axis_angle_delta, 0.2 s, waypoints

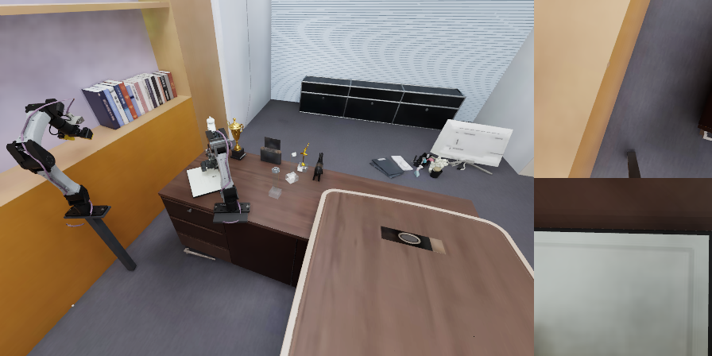R 356 -226 21, 46 38 -80, 46 -88 -16, 91. L 273 438 312, 48 -2 -87, -1 -100 1, 94. Camera -829 -583 908, 77 -1 -64, -2 -100 -1

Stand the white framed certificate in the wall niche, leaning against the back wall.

right position: 0.1 3.2 0.4; rotation: 0.33 -0.08 0.94 8.0; gripper: 9.2
left position: 0.0 0.0 0.0
